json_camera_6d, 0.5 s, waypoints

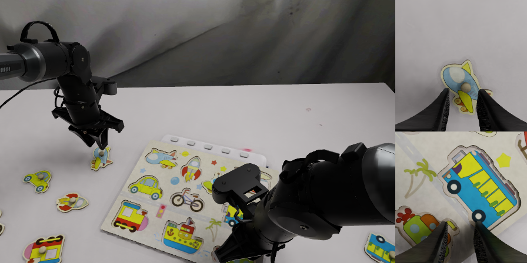R 92 183 462, -9 53 85, 87 -37 32, 26. L -233 23 624, 3 73 69, 95 20 -24, 27. Camera 477, -3 -74 -67
{"right": {"position": [0.092, 0.183, 0.462], "rotation": [-0.479, -0.766, 0.428, 0.874, -0.369, 0.317], "gripper": 0.026}, "left": {"position": [-0.233, 0.023, 0.624], "rotation": [0.314, -0.659, 0.684, 0.949, 0.198, -0.245], "gripper": 0.027}}

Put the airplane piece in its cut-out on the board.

{"right": {"position": [0.090, 0.184, 0.464], "rotation": [-0.473, -0.768, 0.430, 0.876, -0.362, 0.318], "gripper": 0.026}, "left": {"position": [-0.231, 0.049, 0.639], "rotation": [0.317, -0.653, 0.688, 0.948, 0.203, -0.245], "gripper": 0.026}}
